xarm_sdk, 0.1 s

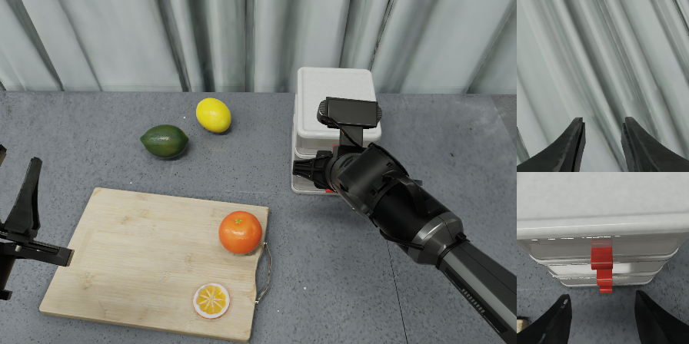R 426 -108 131, 67 -2 -74, -4 -100 -2, 39. L 247 233 348, 90 -21 39, -5 -92 -38, 23. Camera 2 4 653, 62 2 -78, 3 -100 0
right.set_servo_cartesian([426.2, -108.2, 131.4, -178.6, -42.1, -3.4])
right.set_gripper_position(310)
left.set_servo_cartesian([246.5, 232.8, 347.6, -44.2, -57.0, -144.2])
left.set_gripper_position(181)

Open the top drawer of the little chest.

right.set_servo_cartesian([446.3, -110.2, 126.1, -179.4, -40.7, -2.5])
right.set_gripper_position(306)
left.set_servo_cartesian([246.6, 233.0, 347.5, -44.2, -56.9, -144.2])
left.set_gripper_position(193)
